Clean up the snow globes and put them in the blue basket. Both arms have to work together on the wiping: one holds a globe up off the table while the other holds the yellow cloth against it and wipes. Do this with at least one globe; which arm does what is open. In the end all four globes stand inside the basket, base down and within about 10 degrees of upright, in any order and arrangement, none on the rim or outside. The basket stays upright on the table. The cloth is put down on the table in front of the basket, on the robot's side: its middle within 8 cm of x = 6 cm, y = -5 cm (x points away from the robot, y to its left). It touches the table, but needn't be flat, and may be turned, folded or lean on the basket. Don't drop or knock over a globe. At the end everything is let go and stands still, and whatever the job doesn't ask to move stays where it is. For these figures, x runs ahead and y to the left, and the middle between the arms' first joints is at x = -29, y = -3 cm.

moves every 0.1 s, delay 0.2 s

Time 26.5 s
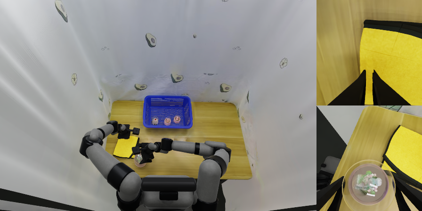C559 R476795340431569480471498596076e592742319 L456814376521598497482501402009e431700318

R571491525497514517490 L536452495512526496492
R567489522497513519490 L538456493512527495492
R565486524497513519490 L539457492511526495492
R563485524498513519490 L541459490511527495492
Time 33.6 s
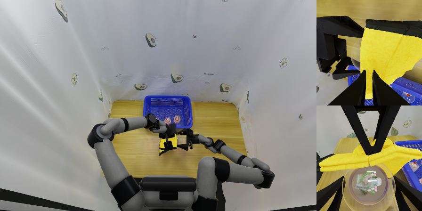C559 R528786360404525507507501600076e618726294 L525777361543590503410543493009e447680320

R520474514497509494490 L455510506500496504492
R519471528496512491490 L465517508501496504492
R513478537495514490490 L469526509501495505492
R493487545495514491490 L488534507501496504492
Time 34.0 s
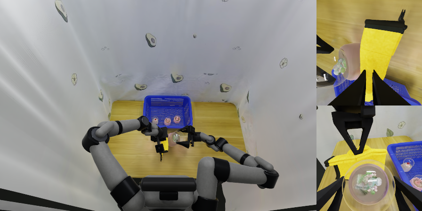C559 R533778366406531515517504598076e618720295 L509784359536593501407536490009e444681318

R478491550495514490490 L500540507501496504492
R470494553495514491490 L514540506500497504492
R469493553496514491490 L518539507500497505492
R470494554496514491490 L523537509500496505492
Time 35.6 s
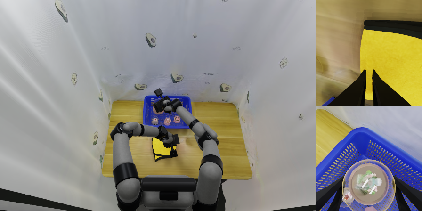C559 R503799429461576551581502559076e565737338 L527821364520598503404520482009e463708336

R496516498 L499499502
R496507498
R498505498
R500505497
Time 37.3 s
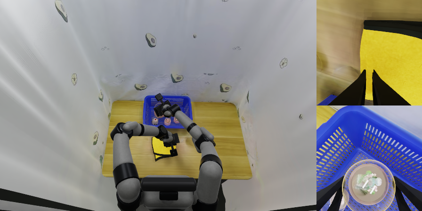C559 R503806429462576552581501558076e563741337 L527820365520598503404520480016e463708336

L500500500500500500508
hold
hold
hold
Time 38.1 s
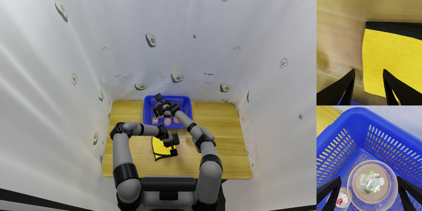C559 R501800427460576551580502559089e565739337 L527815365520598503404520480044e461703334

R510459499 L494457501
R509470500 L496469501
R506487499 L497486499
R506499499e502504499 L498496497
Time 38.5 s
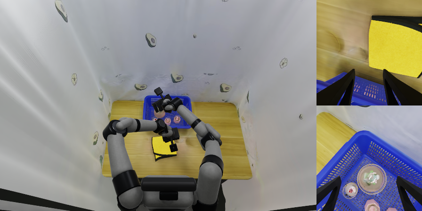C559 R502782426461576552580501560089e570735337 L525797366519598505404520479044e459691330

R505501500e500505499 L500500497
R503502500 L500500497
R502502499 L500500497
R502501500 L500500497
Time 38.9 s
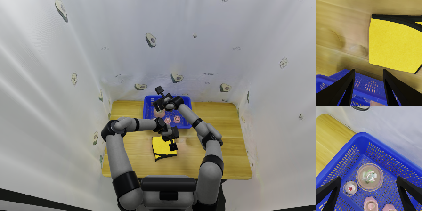C559 R503782426461576552581501559089e571735337 L525797366519598505404520479044e458689330

hold
hold
hold
hold
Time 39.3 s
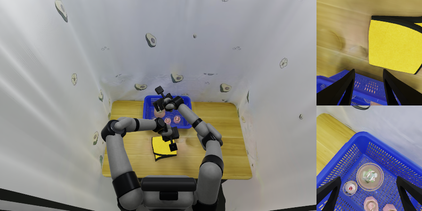C559 R503782426461576552581501559089e571735337 L525797366519598505404520480044e458689330

hold
hold
hold
hold
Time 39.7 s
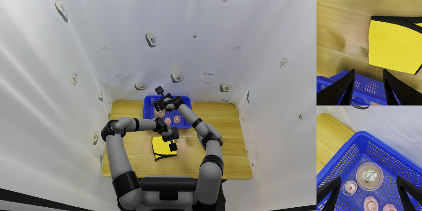C559 R504782426461576552581501559089e571735337 L525797366519598504404520480044e458689330

hold
hold
hold
hold
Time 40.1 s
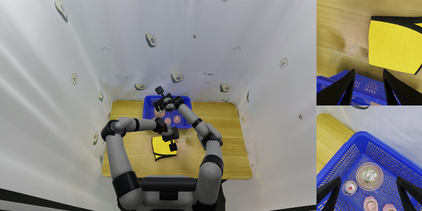C559 R504782426461576552581501559089e571735337 L525797366519598504404520480044e458689330

hold
hold
hold
hold
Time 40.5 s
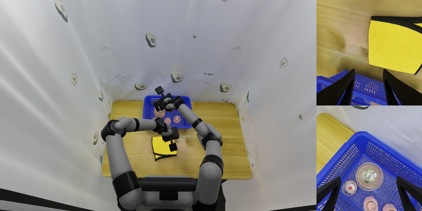C559 R504782426461576552581501559089e571735337 L525797366519598504404520480044e458689330

done
